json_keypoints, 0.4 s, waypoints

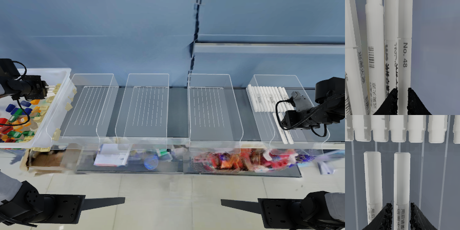R 310 -473 19, 24 0 -97, -1 -100 0, 20. L 489 615 34, 64 25 -73, 75 0 66, 12. Camera 46 -13 560, 49 2 -87, 2 -100 -1
{"right": {"points": [281.1, -472.2, 135.6, 310.6, -452.5, 19.2, 310.1, -492.7, 19.2]}, "left": {"points": [412.2, 584.8, 120.9, 501.0, 615.2, 44.4, 477.1, 615.3, 23.3]}}

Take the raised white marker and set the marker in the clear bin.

{"right": {"points": [281.2, -467.9, 193.2, 310.8, -448.9, 76.8, 310.2, -487.9, 76.9]}, "left": {"points": [404.3, 582.7, 163.6, 489.3, 612.2, 83.2, 470.0, 612.2, 66.7]}}
